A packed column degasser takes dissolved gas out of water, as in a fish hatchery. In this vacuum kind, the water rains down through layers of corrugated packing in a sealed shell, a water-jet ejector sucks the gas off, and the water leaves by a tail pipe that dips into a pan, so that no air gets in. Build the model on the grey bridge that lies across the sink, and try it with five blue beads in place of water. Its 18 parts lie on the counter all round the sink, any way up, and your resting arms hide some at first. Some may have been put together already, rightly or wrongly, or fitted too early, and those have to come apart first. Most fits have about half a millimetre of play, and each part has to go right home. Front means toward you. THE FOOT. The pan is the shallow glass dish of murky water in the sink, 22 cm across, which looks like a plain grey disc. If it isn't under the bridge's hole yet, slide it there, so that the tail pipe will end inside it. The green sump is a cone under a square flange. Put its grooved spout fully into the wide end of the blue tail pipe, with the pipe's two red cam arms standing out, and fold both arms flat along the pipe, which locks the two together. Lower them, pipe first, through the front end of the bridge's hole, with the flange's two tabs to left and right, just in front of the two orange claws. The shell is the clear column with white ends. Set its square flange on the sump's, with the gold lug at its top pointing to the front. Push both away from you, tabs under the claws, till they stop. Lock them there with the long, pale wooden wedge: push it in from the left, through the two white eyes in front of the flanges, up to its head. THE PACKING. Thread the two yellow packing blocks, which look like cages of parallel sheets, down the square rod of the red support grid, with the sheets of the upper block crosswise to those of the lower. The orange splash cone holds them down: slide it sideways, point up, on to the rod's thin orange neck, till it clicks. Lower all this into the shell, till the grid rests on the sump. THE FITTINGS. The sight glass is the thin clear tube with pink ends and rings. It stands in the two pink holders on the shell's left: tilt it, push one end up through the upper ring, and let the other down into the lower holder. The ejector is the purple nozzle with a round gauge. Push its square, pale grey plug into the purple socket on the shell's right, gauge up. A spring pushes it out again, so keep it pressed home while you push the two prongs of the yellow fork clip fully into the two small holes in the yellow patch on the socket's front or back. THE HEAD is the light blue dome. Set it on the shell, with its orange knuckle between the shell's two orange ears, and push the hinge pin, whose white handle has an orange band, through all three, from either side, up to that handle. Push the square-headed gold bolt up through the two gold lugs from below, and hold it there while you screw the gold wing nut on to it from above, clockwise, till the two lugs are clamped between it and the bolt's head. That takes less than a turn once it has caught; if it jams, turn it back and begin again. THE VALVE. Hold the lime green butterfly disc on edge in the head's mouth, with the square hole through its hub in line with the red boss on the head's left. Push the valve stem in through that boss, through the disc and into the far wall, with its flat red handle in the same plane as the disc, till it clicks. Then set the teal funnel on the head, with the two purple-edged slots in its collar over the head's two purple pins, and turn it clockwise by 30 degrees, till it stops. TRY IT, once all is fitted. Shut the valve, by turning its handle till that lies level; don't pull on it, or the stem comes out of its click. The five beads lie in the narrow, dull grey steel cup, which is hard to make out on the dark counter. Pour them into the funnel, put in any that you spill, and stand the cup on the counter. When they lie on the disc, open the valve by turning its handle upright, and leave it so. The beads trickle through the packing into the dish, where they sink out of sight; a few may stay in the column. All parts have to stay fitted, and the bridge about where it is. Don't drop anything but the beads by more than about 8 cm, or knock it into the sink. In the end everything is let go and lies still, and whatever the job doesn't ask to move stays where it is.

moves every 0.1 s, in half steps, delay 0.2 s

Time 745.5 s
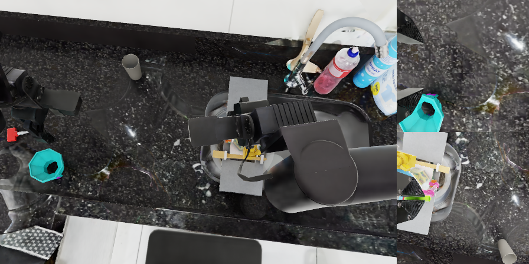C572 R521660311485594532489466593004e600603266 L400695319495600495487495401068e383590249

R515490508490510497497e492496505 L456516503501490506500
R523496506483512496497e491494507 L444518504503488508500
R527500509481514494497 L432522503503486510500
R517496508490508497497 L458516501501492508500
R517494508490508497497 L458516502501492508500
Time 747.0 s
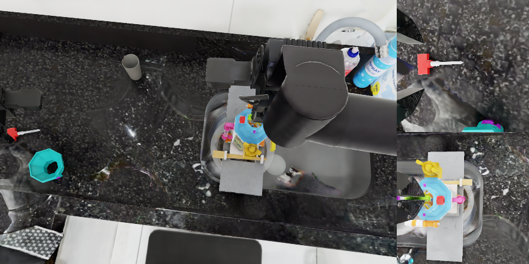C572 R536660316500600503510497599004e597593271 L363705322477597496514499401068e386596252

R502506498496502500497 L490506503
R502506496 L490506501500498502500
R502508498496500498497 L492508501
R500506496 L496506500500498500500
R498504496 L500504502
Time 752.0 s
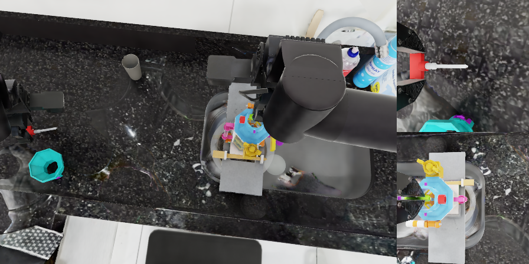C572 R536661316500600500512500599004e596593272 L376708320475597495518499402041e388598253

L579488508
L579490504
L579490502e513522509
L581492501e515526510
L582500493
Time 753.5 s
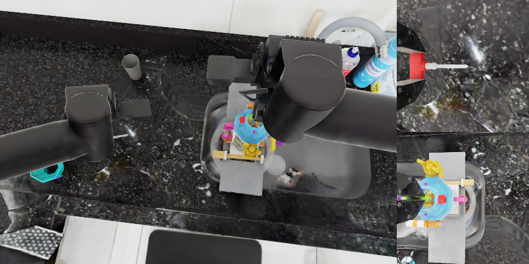C572 R536661316500600500512500599004e596593272 L431706314475597495519500402041e401610265

L578504482
L573508486e546532515
L561510489e539532506
L546516483
L537512488
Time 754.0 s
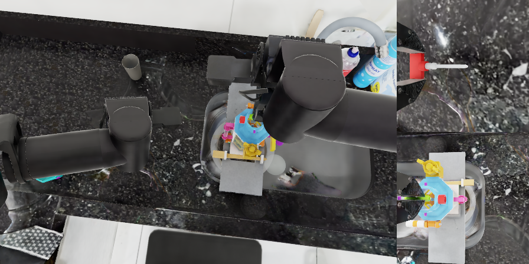C572 R536661316500600500512500599004e596593272 L447707310474596496518500402041e411616270

L523510491
L511516493
L504516500
L502516502
L502516502
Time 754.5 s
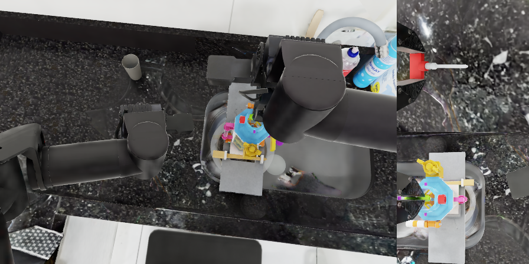C572 R536661316500600500512500599004e596593272 L454711307474596495518500402041e417623269

L502514502e504520483
L502514500e504522481
L502518496
L500510498
hold
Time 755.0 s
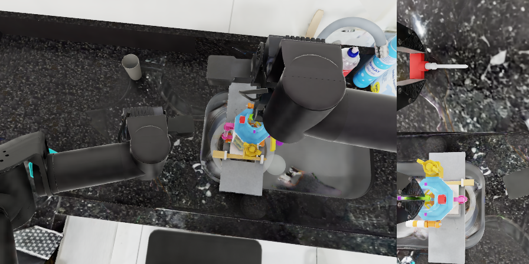C572 R536661316500600500512500599004e596593272 L455715307474596495518500402041e419626266

L500498504
L500498504
L500498504
L500498504
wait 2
L500500502502500498490
L500502500502498496490
L497506494
L497508494
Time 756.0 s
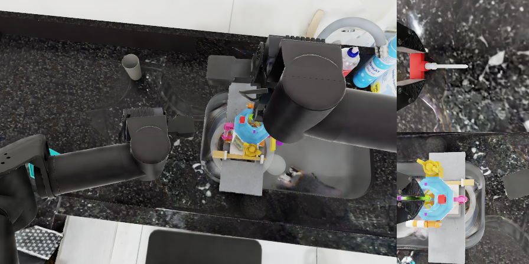C572 R536661316500600500512500599004e596593272 L455716307475597496518501402041e419628265

L500508496
L500508498
L502504498e503512488
Le501510490
L501506494
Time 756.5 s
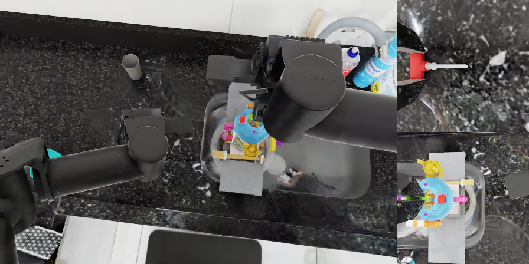C572 R536661316500600500512500599004e596593272 L455717307476597496519501402041e418628264

L502504496
L500500500
hold
L500498500
hold
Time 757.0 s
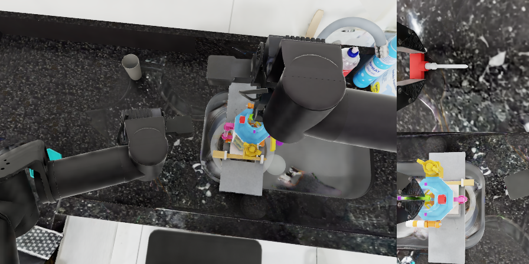C572 R536661316500600500512500599004e596593272 L455717307476597496519500402041e419629263

hold
hold
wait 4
L498500500500500500515
L498500500500500500515
L500500500500500500513
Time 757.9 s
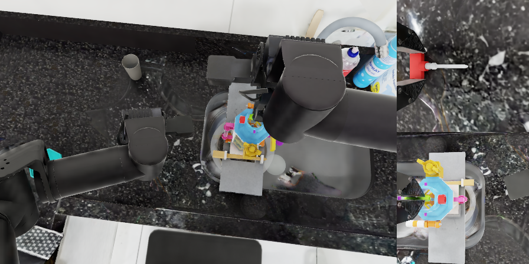C572 R536661316500600500512500599004e596593272 L455717307476597495519500402042e419629263

L500500500500500500505
hold
hold
hold
hold
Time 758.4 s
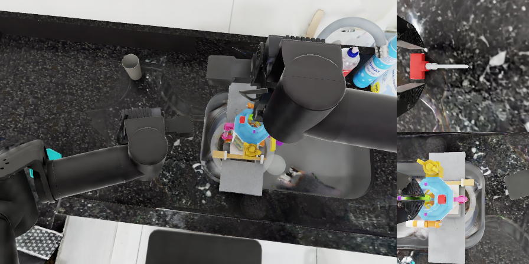C572 R536661316500600500512500599004e596593272 L455717307476597495519500402054e418629263

L502494500504500483500
L502486500507498467500
L491490493506496461500
L489500489506498463500
L491504487504498463500
L491504487504496461500
L489504489504496461500
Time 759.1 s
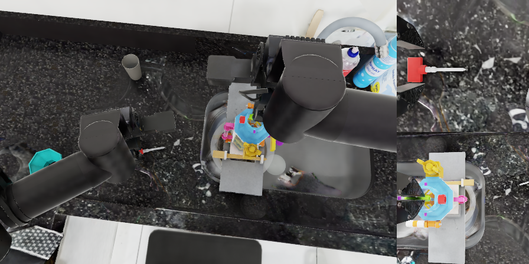C572 R536661316500600500512500599004e596593272 L457714309505600502518501402054e405630248

L487506487504498463500
L485508490504498465500
L485506490504496465500
L485506492504496463500e490500447
L485508492504498463500e499506456
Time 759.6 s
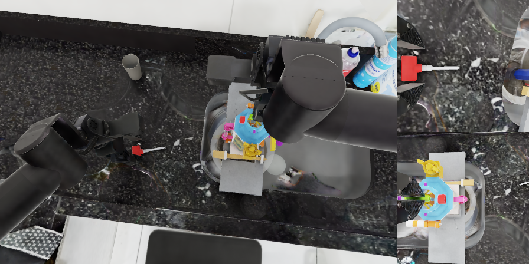C572 R536661316500600500512500599004e596593272 L458713309540591508518501402054e396628232

L491510491502496462500
L493508493504496461500
L494508497504496463500
L494508497504496463500
L498510500506496461500
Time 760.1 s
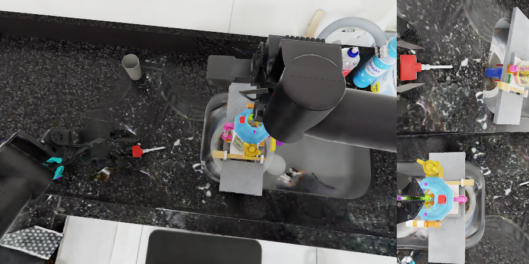C572 R536661316500600500512500599004e596593272 L456712308568572513518501402054e397630224

L499514506506496459500
L501512508501496476500
L505506512501496492500
L505496510
hold
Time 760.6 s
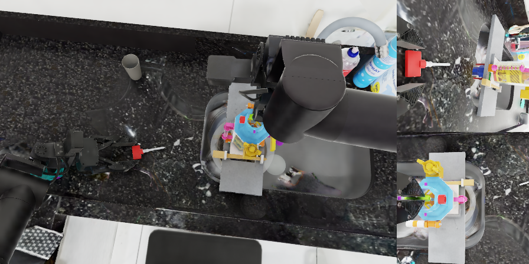C572 R536661316500600500512500599004e596593272 L455715307585551516519499402054e406638227

hold
hold
hold
hold
hold
hold
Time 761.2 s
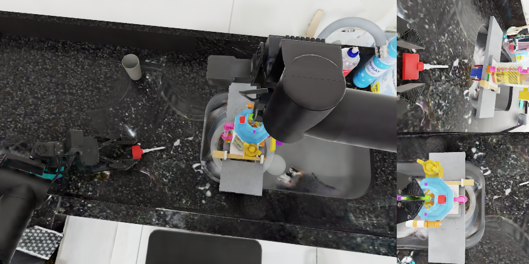C572 R536661316500600500512500599004e596593272 L456714307585550516519500402054e406638227

L500502498500500500471
L500504498500502500471
L500502498500502500478
L500502500500500500486
L500502498500500500486
L500502498500500500486
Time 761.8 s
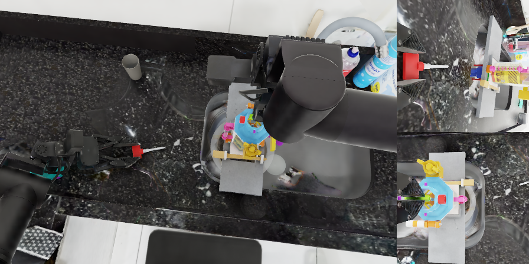C572 R536661316500600500512500599004e596593272 L456715307585550516519500402041e407638228

hold
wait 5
L500474500
L502446500502500500490
L515438506520504502490
L529452505532506503490
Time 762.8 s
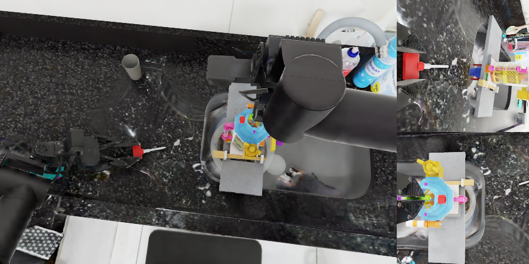C572 R536661316500600500512500599004e596593272 L457714307585550516519499402041e406638227

L538462502536506500490
L539464506538506500490
L541466506538506500490
L541464510536506500490
L541464510536506500490
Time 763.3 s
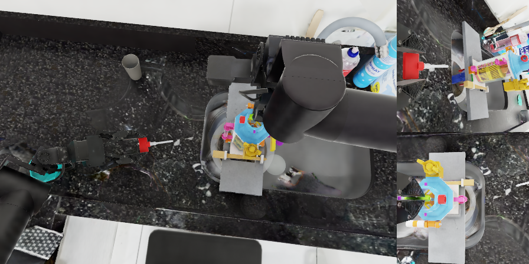C572 R536661316500600500512500599004e596593272 L464701309585545526514528405041e403636221

L541462512538506498490
L539464510538504498490
L538464512538504500490
L540460514538504500490
L542460514538506498490
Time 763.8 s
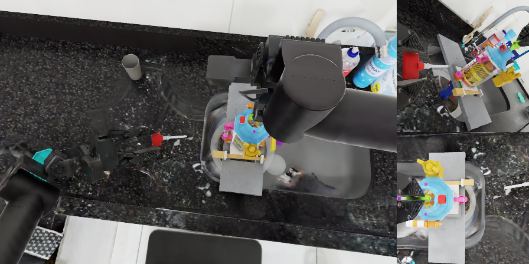C572 R536661316500600500512500599004e596593272 L474694311587536535509558419041e407639219

L542458516538506498490
L538460518538504498490
L540458516538504498490
L540458516538504500490
L540456516540506500490
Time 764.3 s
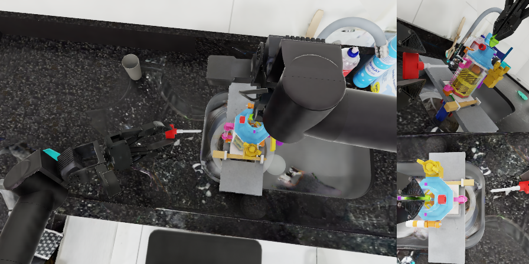C572 R536661316500600500512500599004e596593272 L484687313588524540505581442041e412643220

L540454514540506498490
L540454516538504498490
L540456516538504498490
L540456514540506498490
L540456514540506500490
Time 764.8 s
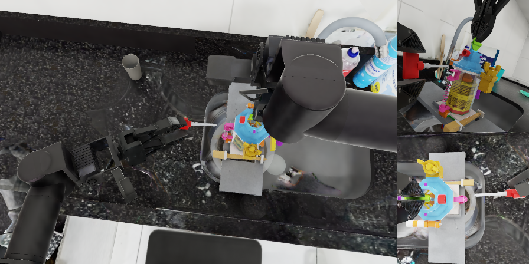C572 R536661316500600500512500599004e596593272 L493680315590512542502595468041e418646222

L535464508526504499490
L528476503514502499490
L522488500508502499490
L518488500506502499490
L516488502506502499490
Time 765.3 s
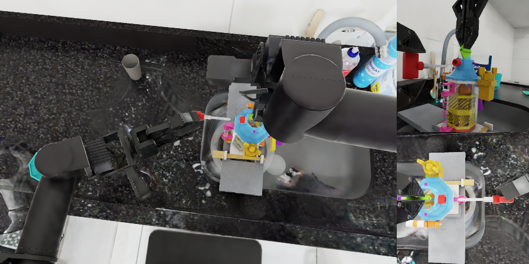C572 R536661316500600500512500599004e596593272 L502674317591502541501600494041e422648224

L516488502506502499490
L518488500506502499490
L512488501
L506490501
L502492502
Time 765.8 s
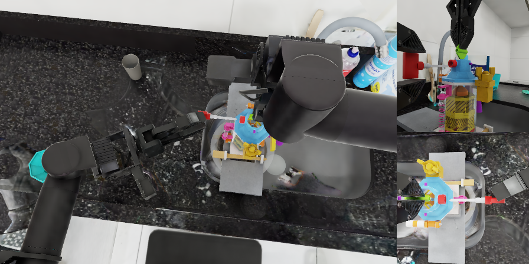C572 R536661316500600500512500599004e596593272 L505673317592501540501600497041e423648224

L502494500
L502494500
L500496500
L500496500
hold
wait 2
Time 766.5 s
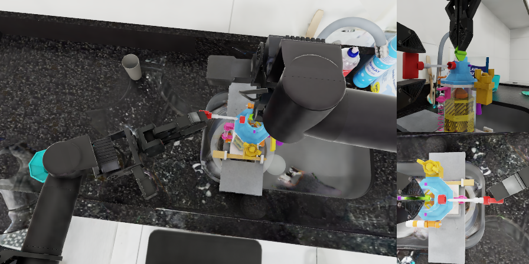C572 R536661316500600500512500599004e596593272 L506672317592500539501600498041e423648224

hold
R500502502500502502497
R498502502500502504497
hold
hold
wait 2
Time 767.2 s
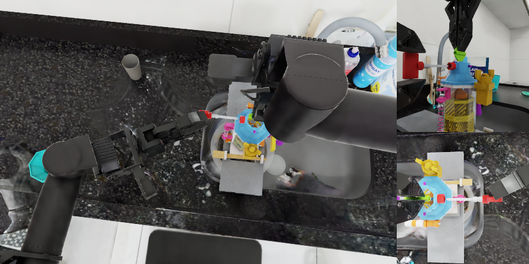C572 R536662316499600501513499599004e596594271 L506671317592500539501600498041e423648224

R502502500
R500502500
R500506500
R500508502
R500508500
R500508500
R500508500
R500508502
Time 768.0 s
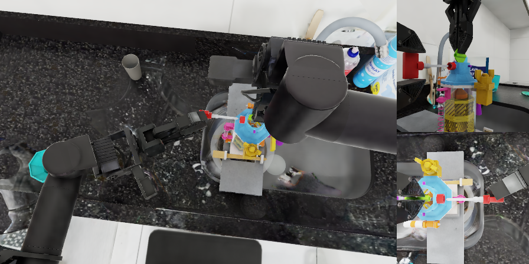C572 R536663316499600500513500599004e597595271 L506671317592500539501600498041e423648224

R500508502
R500508502
R498508500
R498508500
R498510500
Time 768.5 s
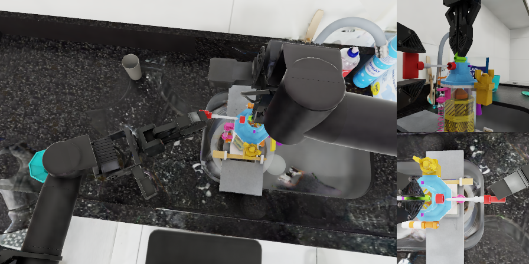C572 R537665316499600500513500599004e597596270 L506671317592500539501600498041e423648224

R500514500
R498510500
R498510500
R498512502
R498510500
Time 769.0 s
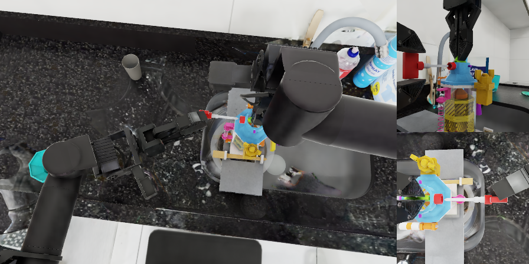C572 R537667316499600500513500599004e596598270 L506671317592500539501600498041e423648224

R498506500
R498504500
R498504500
R498504500
hold
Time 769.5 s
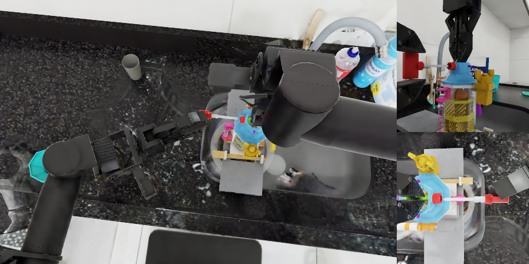C572 R537669316499600500513500599004e596599270 L506671317592500539501600498041e423648224

hold
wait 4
L500500500502498500490
L502500498504498502490
L504500496
L504498498
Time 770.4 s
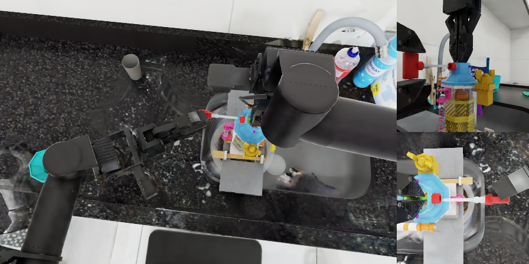C572 R536670316499600501513500599004e596599270 L506671317592500540501600499041e423648224

L504500500
L506500501
L510500501
L512500499
L512498499
L510500499
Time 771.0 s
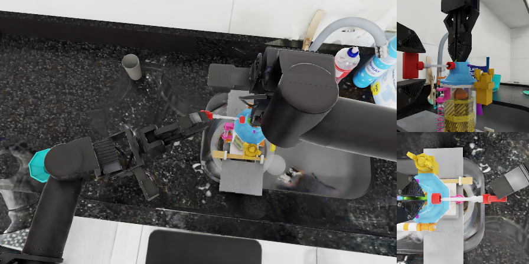C572 R536670316499600501513500599004e596599270 L507671317592500540500600500041e424648223

L510500497
L510500497
L512500497
L512502499
L512502499
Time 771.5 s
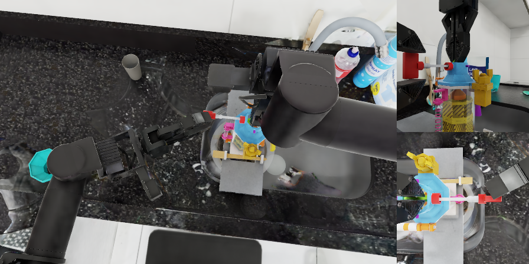C572 R536670316499600501513500599004e596599270 L509671317592500540500600500041e424649223

L510500499
L510500499
L510498499
L512500499
L512500499
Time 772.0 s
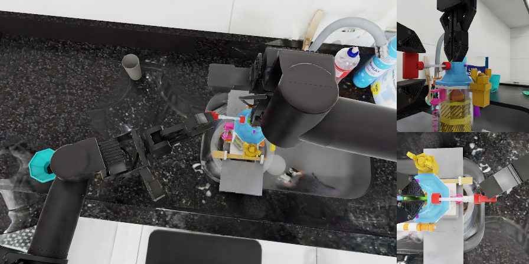C572 R536670316499600501513500599004e596599270 L510671317592500540500600500041e425649223

L512500497
L510500497
L514500497
L518500498
L518500498
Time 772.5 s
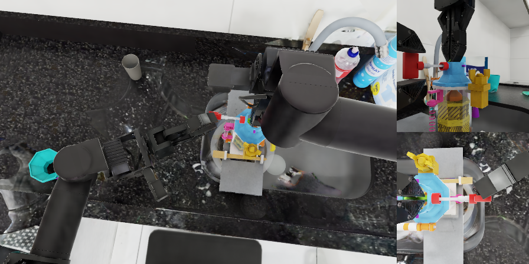C572 R536670316499600501513499599004e596599270 L512671316592500540500600500041e426649223

L518500498
L518498498
L516498498e496498502
L516498498e494498503
L514498497
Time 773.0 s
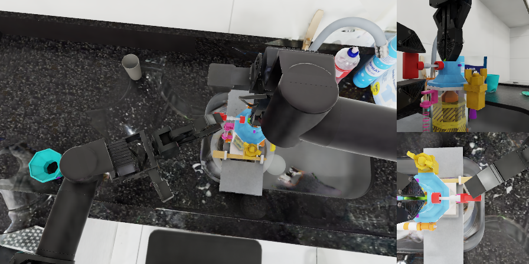C572 R536670316499600501513499599004e596599270 L516671316592500540500600499041e428650222

L514498499
L512498499
L512498499
L508498499
L506498499
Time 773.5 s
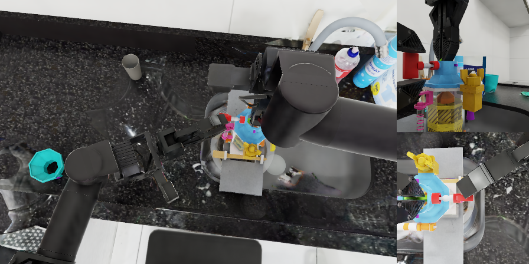C572 R536670316499600501513500599004e596599270 L518671315592500540500600499041e428650222

L504498500
L504498500
hold
hold
hold
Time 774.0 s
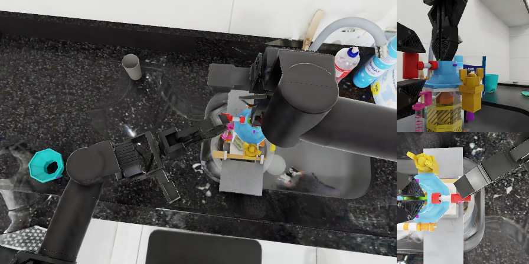C572 R536670316499600501513500599004e596599270 L519671315592500540500600500041e428650222

hold
R500500500500500500514
R500500500500500500507
L502498500
L506500499
R502494502 L508502499
R502488502 L508502499
R502486502 L506502499
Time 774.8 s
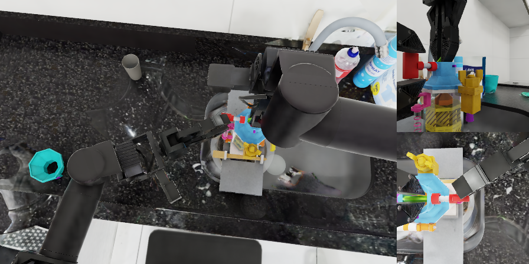C572 R536670316499600500513500599010e596599270 L520671315592499540501600500041e428650222

R502484504 L506500499e490496505
R504484504 L508500499e490496505
R504486504 L504500500
R504486502 L504500500
R504484502 L506500499
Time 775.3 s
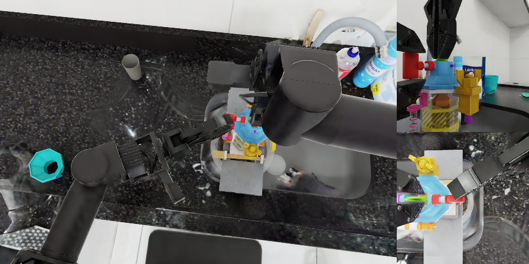C572 R536667316498600500512500599010e596597270 L521671315591499541501600500041e428650222

R504486504 L508500499
R504486504 L510500499
R506484503 L510500499
R506484503 L508500499
R504492504 L508500499
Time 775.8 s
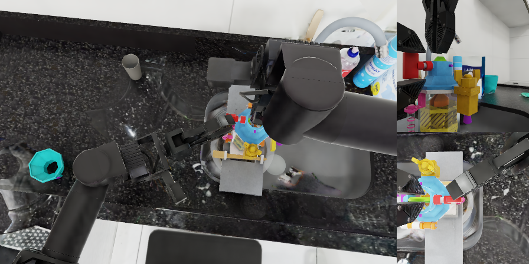C572 R536664316498600500512500599010e596595271 L522671315591499540501600500041e428650222

R504496502 L510500499e495498507
R504498502 L508500499e493498507
R504498502
R504498502
R504498502
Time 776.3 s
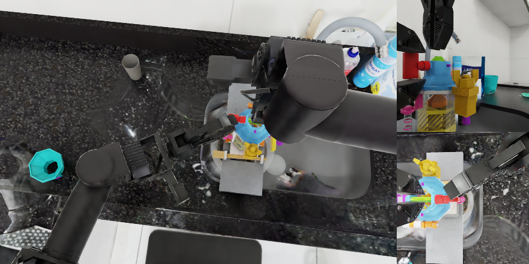C572 R536662316498600500512500599010e597594271 L524671315591499541501600500041e428650222

hold
hold
hold
hold
R518482496500502504500 L502500498500502500514
R537464492503504508500 L502500498500502500507
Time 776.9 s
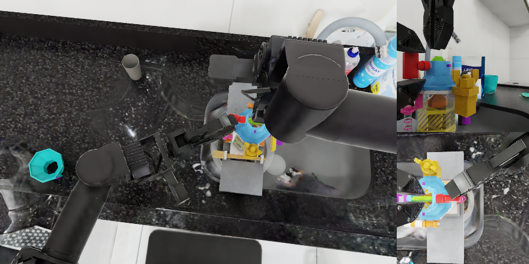C572 R536662316499600501513500599010e598594270 L524671315591499541501600500041e428650223

R555476486510510519500 L500500500500502500505
R560498477513514527500 L496502502
R542514477504510518500 L496502500
R538514476504510520500 L477502490
R548512475511512527500 L458502482
